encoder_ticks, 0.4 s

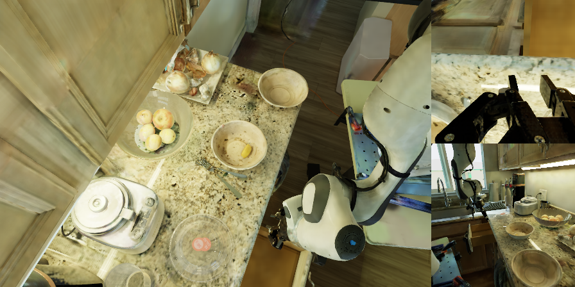R joints 5 28 32 -127 -63 137 108, 454 283 74, 26 -28 -93, 38 91 -16, 32. Camera 622 471 961, 3 -45 -89, -100 -8 0
2110,2364,2416,606,1333,3610,3272,32

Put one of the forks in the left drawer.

2015,2346,2396,595,1399,3688,3211,33
